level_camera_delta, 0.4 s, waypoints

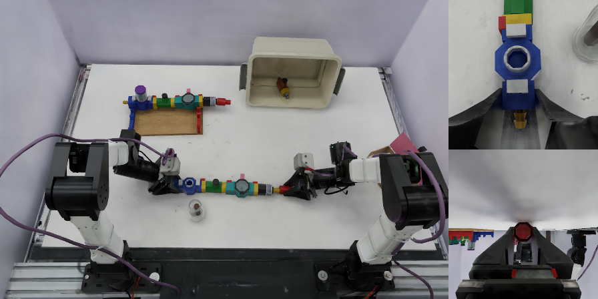R 198 931 436, -91 41 6, -6 1 -100, 25. L -130 931 446, 86 51 -1, -1 0 -100, 30. Camera 954, 1 85 52, 100 -1 0

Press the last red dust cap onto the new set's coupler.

R474500498500498501475 L517500499499501499470
